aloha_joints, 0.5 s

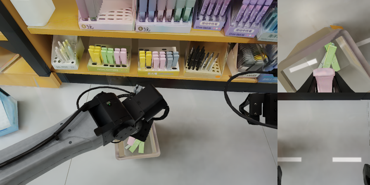R joints -13 76 97 -83 -7 -12, 275 -317 309, 49 2 -87, 2 -100 -1, 98. L joints -51 97 88 -62 -12 -29, 265 1 175, 35 -11 -93, -35 -94 -2, 21. Camera 74 -18 678, 53 4 -85, 7 -100 0
[-0.892, 1.690, 1.531, -1.085, -0.204, -0.500, 0.21, -0.225, 1.329, 1.700, -1.447, -0.123, -0.214, 1.00]

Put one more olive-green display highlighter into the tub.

[-0.893, 1.706, 1.200, -0.715, -0.209, -0.499, 0.10, -0.225, 1.329, 1.700, -1.447, -0.123, -0.214, 1.00]
